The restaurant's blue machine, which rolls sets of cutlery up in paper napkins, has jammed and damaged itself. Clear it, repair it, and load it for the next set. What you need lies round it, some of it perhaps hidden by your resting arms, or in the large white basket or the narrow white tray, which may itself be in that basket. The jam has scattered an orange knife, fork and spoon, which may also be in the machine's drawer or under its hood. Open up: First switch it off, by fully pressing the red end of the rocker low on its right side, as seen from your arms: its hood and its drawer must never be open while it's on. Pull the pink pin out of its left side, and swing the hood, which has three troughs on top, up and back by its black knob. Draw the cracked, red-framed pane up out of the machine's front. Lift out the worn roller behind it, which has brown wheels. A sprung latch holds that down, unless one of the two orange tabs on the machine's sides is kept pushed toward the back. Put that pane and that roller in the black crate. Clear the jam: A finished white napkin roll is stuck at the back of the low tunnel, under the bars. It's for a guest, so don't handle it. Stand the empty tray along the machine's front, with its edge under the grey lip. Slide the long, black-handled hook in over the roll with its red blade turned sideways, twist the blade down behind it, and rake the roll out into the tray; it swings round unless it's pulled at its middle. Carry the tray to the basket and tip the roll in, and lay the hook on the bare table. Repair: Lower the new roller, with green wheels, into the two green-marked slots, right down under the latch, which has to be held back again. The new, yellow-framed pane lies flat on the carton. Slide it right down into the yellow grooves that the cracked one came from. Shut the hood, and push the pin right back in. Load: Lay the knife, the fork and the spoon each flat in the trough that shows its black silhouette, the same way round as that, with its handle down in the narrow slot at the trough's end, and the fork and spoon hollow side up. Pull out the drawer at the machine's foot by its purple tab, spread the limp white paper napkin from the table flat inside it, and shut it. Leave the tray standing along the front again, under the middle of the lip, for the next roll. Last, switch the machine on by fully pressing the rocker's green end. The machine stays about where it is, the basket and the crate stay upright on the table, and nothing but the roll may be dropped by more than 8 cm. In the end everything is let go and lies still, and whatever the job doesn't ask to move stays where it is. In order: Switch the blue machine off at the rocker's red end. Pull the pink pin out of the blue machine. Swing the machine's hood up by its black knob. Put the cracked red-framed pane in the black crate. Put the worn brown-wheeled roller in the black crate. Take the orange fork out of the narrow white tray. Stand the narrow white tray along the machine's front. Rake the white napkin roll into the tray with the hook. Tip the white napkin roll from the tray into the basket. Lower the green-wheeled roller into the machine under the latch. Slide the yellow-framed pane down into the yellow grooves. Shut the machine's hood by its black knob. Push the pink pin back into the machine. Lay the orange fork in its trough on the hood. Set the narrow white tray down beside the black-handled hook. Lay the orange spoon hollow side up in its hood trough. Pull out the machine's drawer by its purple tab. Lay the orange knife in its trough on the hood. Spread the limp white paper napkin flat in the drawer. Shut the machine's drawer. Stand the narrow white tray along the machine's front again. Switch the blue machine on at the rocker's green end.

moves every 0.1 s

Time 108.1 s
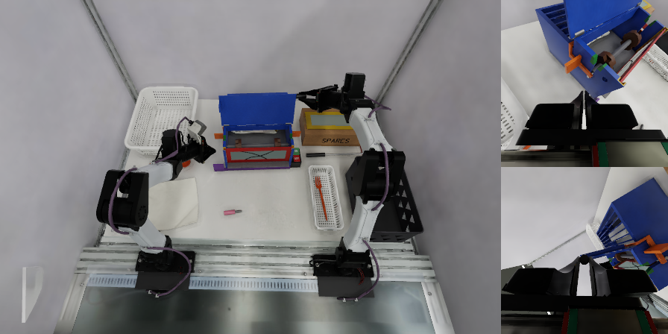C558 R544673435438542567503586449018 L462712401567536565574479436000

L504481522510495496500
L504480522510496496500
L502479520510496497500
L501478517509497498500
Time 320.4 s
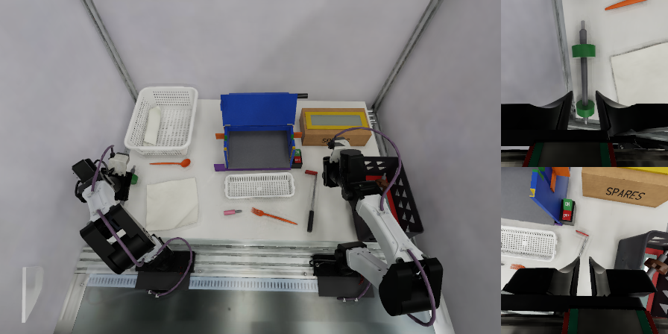C558 R566705371487565575599500517018 L377719357486583555597521493047

L490495506502497501500
L490495506502497501500
L492496505502497501500
L495497503
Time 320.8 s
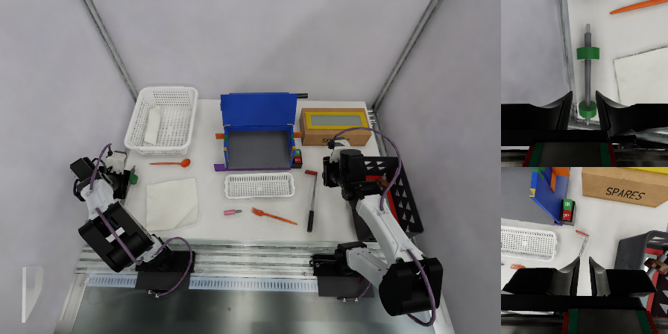C558 R566705371487565575599500517018 L375718358484582555597522495047

L497499501
hold
hold
hold
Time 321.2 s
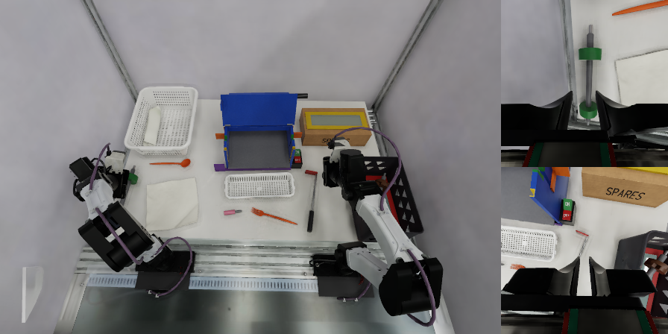C558 R566705371487565575599500517018 L374717359483581556597523496047

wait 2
L501505500
L500509499
L501518499
L502526497499501499500
L504533495
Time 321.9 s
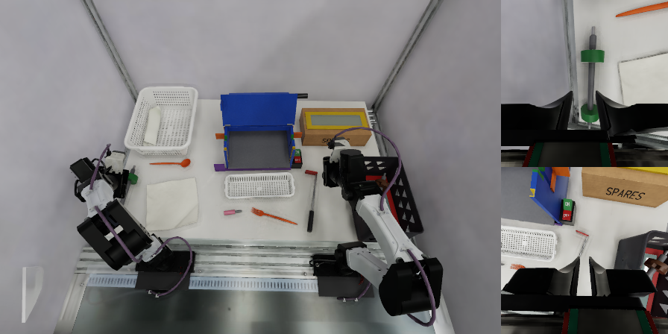C558 R566705371487565575599500517018 L373719360482580557597524497047

L505533494498502498500
L505525495
L504520497
L505518498
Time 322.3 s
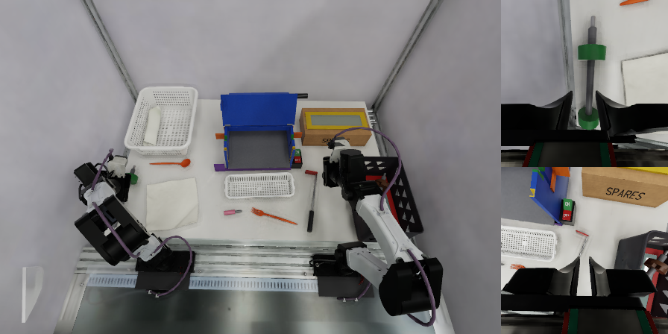C558 R566705371487565575599500517018 L373726359482581556597523498047

L506519498500503500500
L508517497499503499500
L508517496499503499500
L507516497499503499500
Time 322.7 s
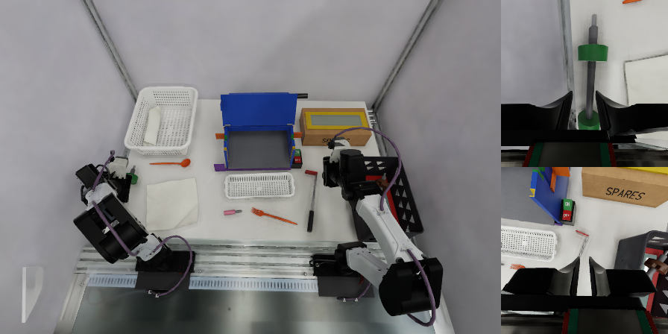C558 R566705371487565575599500517018 L372728359481580557597524498047

L508519496499503498500
L508519496498503498500
L509516495498503498500
L509512495499503498500
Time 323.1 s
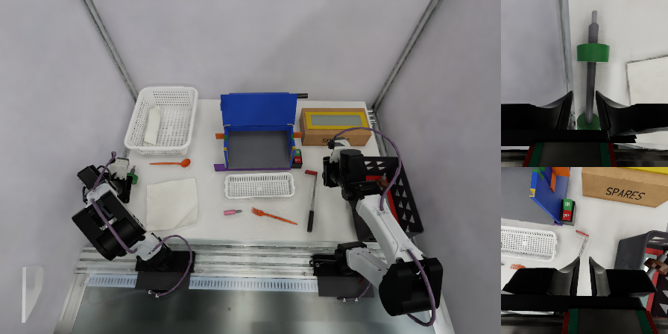C558 R566705371487565575599500517018 L372730360481580556597524498047

L509510495499503499500
L510510494498503498500
L510510494498503498500
L509508495498503498500
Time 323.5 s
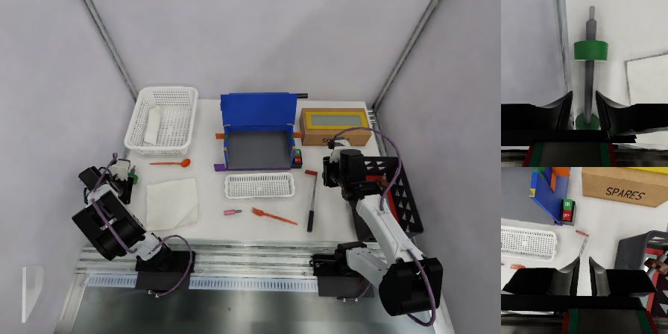C558 R566705371487565575599500517018 L372731359482581556597524498047

L507505497499503499500
L504502500
L503500501
L502499501
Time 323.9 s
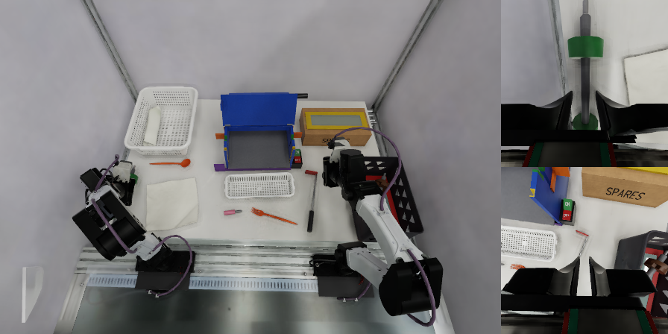C558 R566705371487565575599500517018 L374733358483582555597523496047

hold
hold
L501499500500500500460
L500499500500500500460
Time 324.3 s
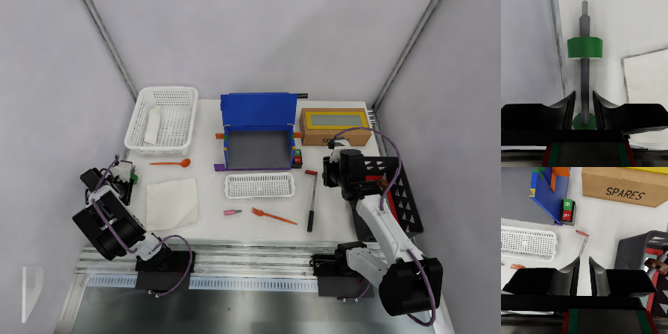C558 R566705371487565575599500517018 L374733358484581556597523495034

L500500500500499500467
L499499500500499500485
L500499500500499500484
L499499500500499500484
L499493500
L499486499
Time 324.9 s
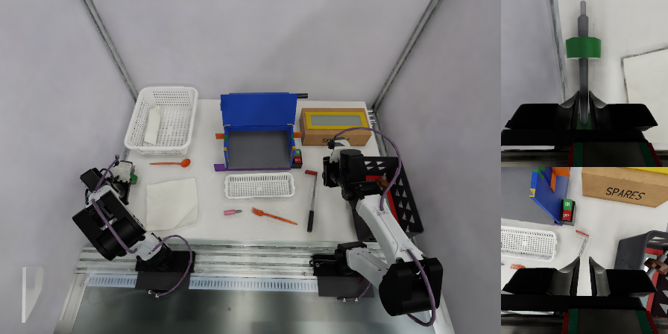C558 R566705371487565575599500517018 L374733358484582555597522495017

L500476500
L498467501
L503457503500503503490
L509451502500505504490
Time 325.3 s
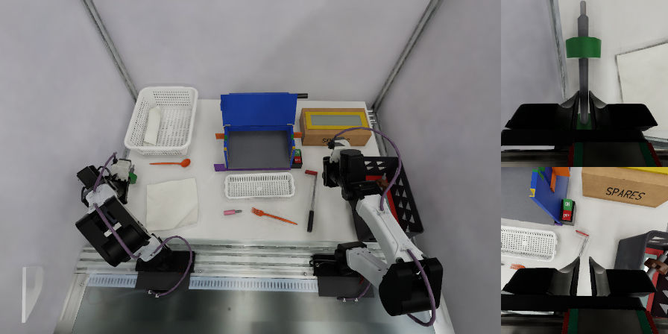C558 R566705371487565575599500517018 L376726357486583555598521494017

L514457500498507504490
L523463496496509504490
L528469494494511505490
L534471492492513505490
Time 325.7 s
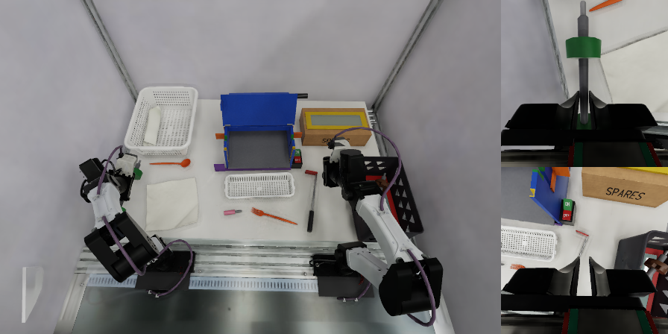C558 R566705371487565575599500517018 L385717356490584554596522483017

L523475494494510505490
L521473495495510506490
L523474496496510506490
L530470496496513506490
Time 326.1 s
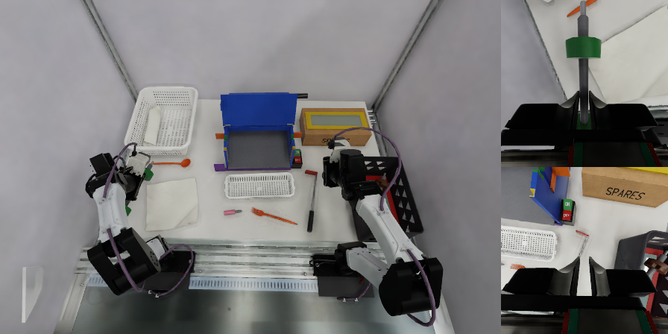C558 R566705371487565575599500517018 L395712354495586550592523470017

L523473499498510505490
L522473500499509505490
L524475501498509504490
L532472502499511504490
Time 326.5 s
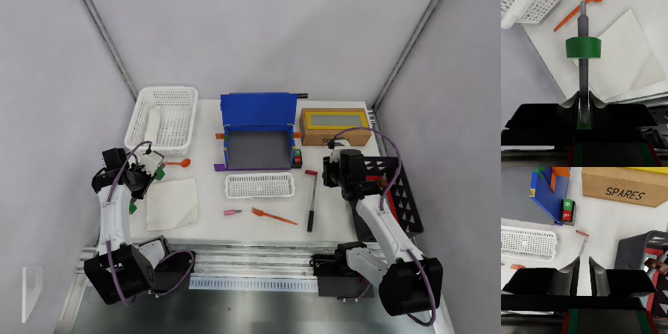C558 R566705371487565575599500517018 L405706354500588548586524455017

L523474503500507503490
L523474504502506502490
L525475506502506502490
L532472509503509501490
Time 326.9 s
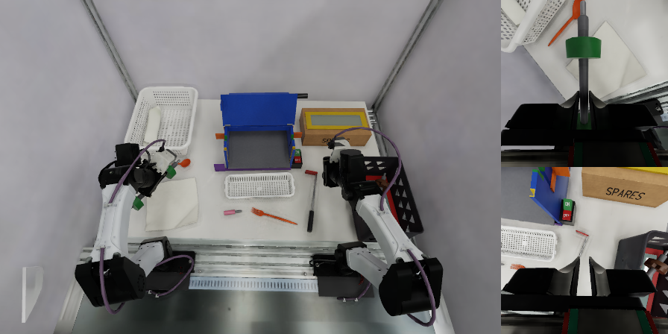C558 R566705371487565575599500517018 L415701355506588547579525444017

L525475509503507501490
L523476511504506500490
L526477513505506499490
L533475517506509499490
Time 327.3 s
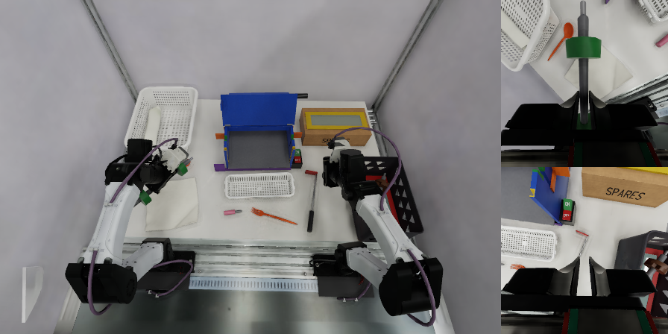C558 R566705371487565575599500517018 L424697356512587548574525437017

L526478516505506499490
L525478520506506498490
L527479523507506497490
L535476527509509495490
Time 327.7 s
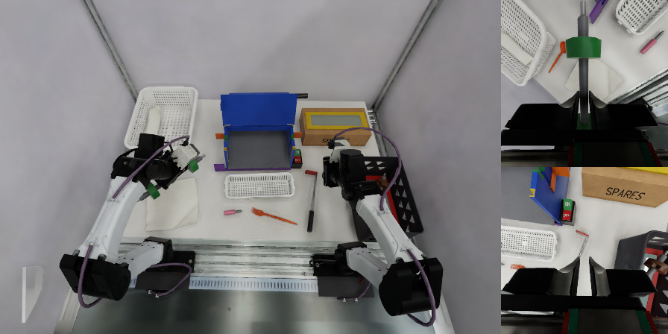C558 R566705371487565575599500517018 L434693359520586548566524429017

L530477525510507496490
L531476529511507494490
L535475532512508494490
L543474536512511493490
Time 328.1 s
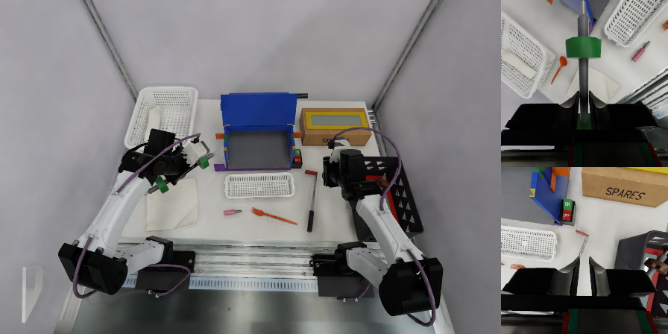C558 R566705371487565575599500517018 L443691363527584548559525423017

L536476532511509494490
L537476533511509494490
L538476534511509494490
L545475538512512494490
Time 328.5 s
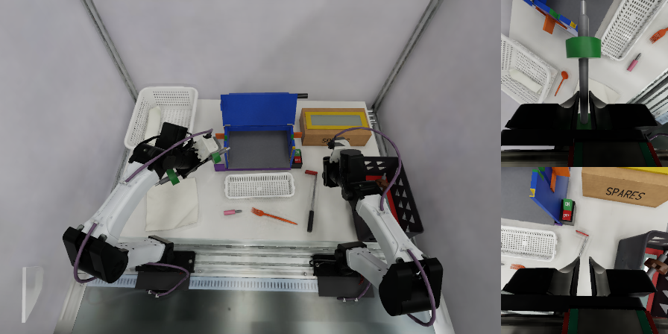C558 R566705371487565575599500517018 L453690369534581547551526418017

L537477533511509494490
L538478534511510495490
L540478535511511497490
L547477539511513497490
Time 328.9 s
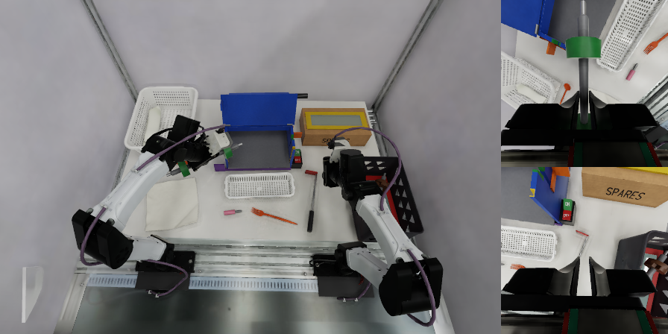C558 R566705371487565575599500517018 L461689374539580546545527415017

L539480534510511497490
R497500505501498501500 L537482533510510497490
R494501511502496503500 L538482533510511498490
R492501516504494504500 L546481538510513499490
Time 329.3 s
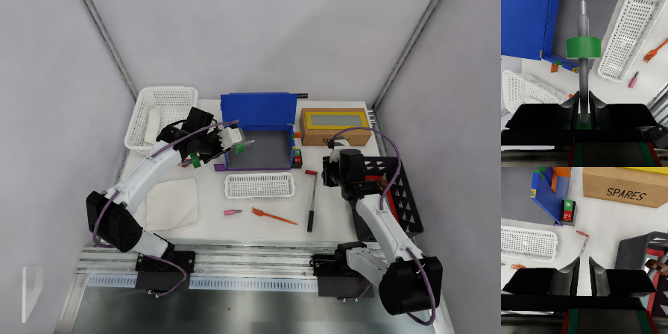C558 R565705371486565575598500518018 L470689381543580543536528411017

R492500515504494504500 L540483533509511498490
R490498521506491505495 L539485532508511499490
R487498525508488506495 L538487531507511500490
R484500531509486507500 L544486535507513501490
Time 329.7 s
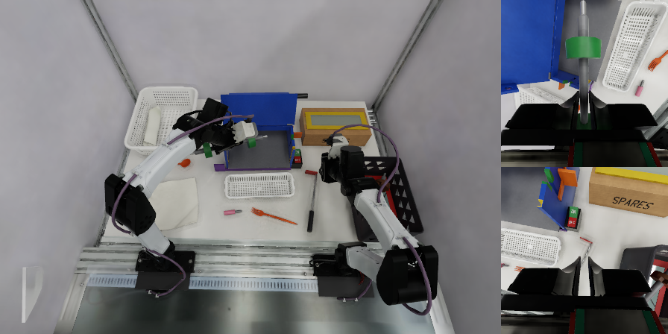C558 R563706377478562575597505524014 L482688390546579540526532409017

R486498524508488506500 L535490526506510501490
R483496527509487507500 L533495522504510502490
R481494531511485508500 L532495522503511504490
R483495532511485508500 L534491525504510503490
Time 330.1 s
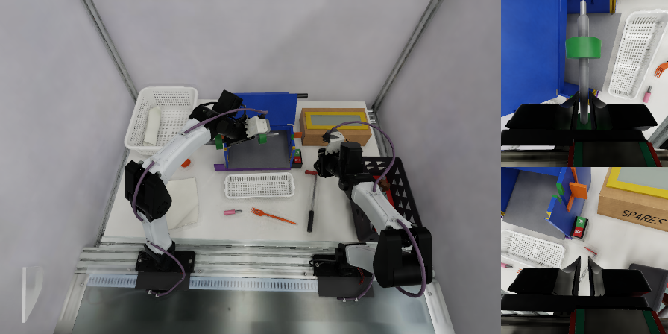C558 R559708384466557575593511534014 L492689397547580537516533407017

R480493538513483509495 L537495526504511504490
R477487543516481511495 L535500522502511505490
R480483537515484509500 L526498516502509504490
R481481537516484509500 L521501513502508503490
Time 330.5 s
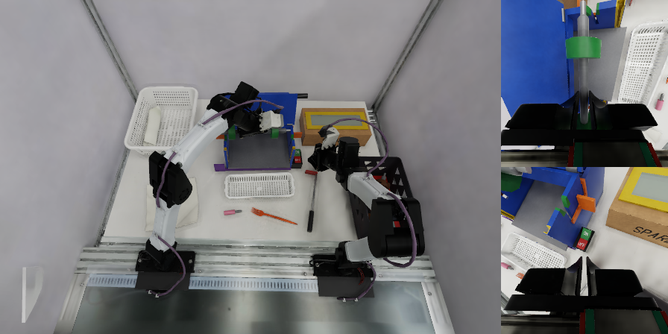C558 R554712393452549573587517546007 L501690405546582533506534406017

R482478533516484508500 L513505506501506503490
R483479534516485508500 L513502507502505502490
R486483528513487506500 L514500507503505501490
R488485522511489505494 L512500505503504501490
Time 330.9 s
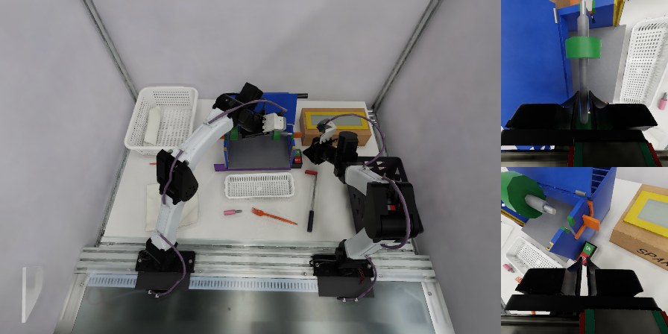C558 R550710400441540571580519556004 L503694406545584530502533406017

R490484519511490505494 L510499505503503500490
R491486518510491504500 L508498505504502500490
R493489516508492504500 L507497505504501499490
R494489515507493504500 L507499505504501499490
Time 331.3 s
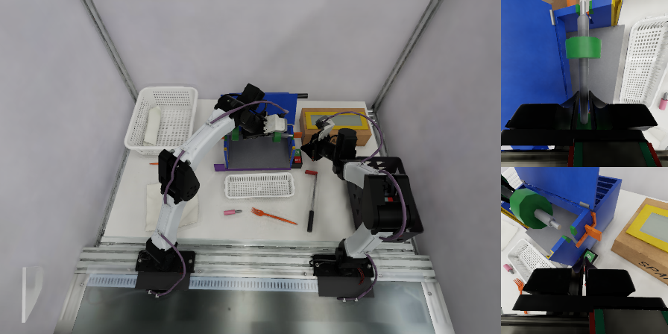C558 R547709404436534568576519562000 L504695405544585529500532405017

R494489514507493504500 L507500506504501499490
R495490513507493503500 L507501506504501500490
R495491511506494503500 L507498507505501499490
R497491509505496502500 L507497507505501499490
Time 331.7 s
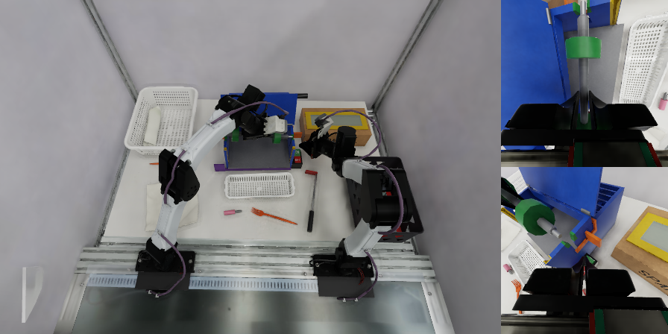C558 R546709407432530567573519566000 L504696405544585528500532405017

R498491506504497502500 L507497507505501499490
R499491505504497502500 L507495507505501499490
R499492505503498502500 L507495507505501499490
R500493505503498501500 L507495507505501499490
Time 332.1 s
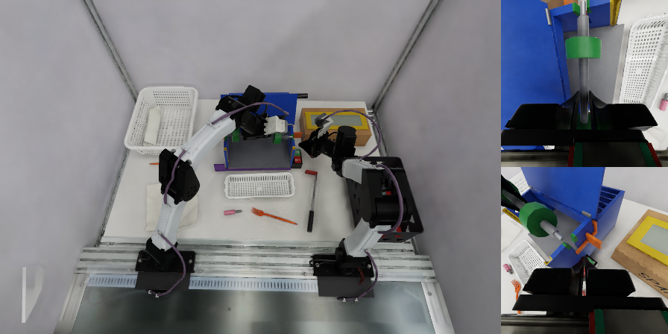C558 R546708407431529566572518567000 L505696405544585529500532405017

R500494505503498501500 L506495507505501499490
R500495504 L504496506504500499490
R500496502 L501498505
L499499503
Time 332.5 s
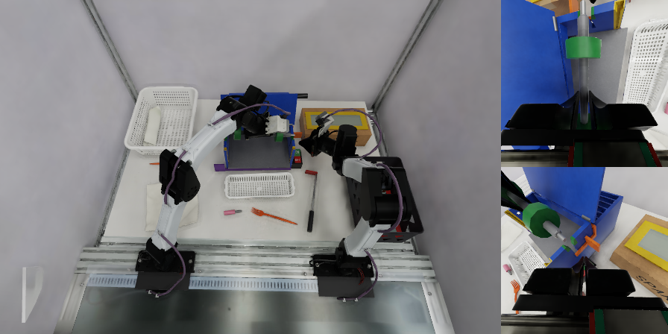C558 R546707408430527566571517568000 L506695407545583532499536407017

hold
L498501499
L498501498
L498501498
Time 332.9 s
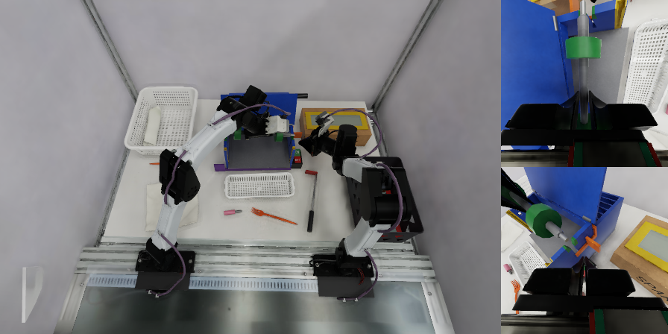C558 R546707408430527566571517569000 L506696407545583532499536407017

L499499499
L499497500
L500496500
L500496500
L500496500
L500496500
L500496500
L500497500
L500497500
L500496500
L500497500
L500497500
R501501507 L500497500
R501501513 L500497500
